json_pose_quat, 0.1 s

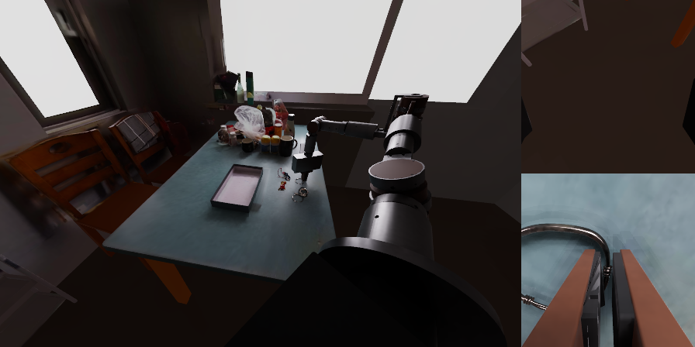R 521 -700 19, -1 0 -100, -41 -91 0, 4. L 666 462 -240, 76 1 -65, 1 -100 0, 72. Base. Head -41 36. Camera 129 -49 567, 61 -53 -58, -66 -75 0
{"right": {"position": [0.521, -0.700, 0.019], "rotation": [0.000, 0.978, -0.208, -0.004], "gripper": 0.004}, "left": {"position": [0.666, 0.462, -0.240], "rotation": [0.002, -0.910, -0.005, -0.415], "gripper": 0.072}, "base": [0.000, 0.000, 0.000], "head": [-0.712, 0.620]}

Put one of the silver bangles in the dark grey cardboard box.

{"right": {"position": [0.521, -0.698, 0.039], "rotation": [0.002, 0.978, -0.207, -0.006], "gripper": 0.000}, "head": [-0.711, 0.620]}
